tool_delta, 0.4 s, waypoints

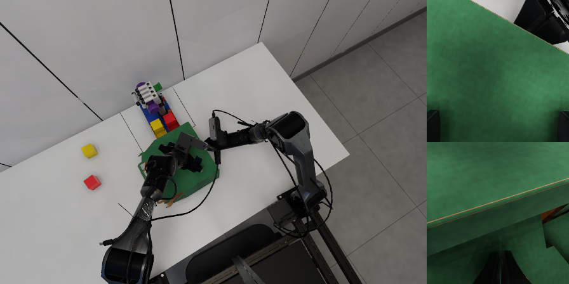R -58 981 302, -93 36 -10, -11 0 99, 0. L -92 900 250, 22 90 38, 87 0 -49, 77. Camera 1038, 0 95 31, 100 0 0

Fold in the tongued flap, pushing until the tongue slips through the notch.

R497497456495499502500 L477503519497491499501
